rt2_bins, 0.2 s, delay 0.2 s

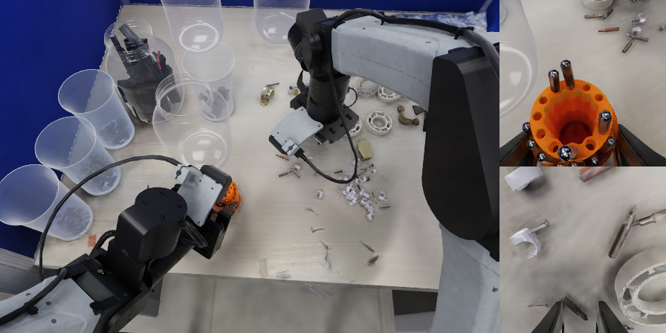R 392 -100 17, 5 -8 -100, 74 67 -1, 23. L 244 77 42, 71 -40 -57, -49 -87 0, 53. Camera 51 4 564, 44 4 -90, 5 -100 -2

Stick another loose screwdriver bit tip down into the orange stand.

0 128 128 128 128 129 128 196 128 128 128 128 128 128 145
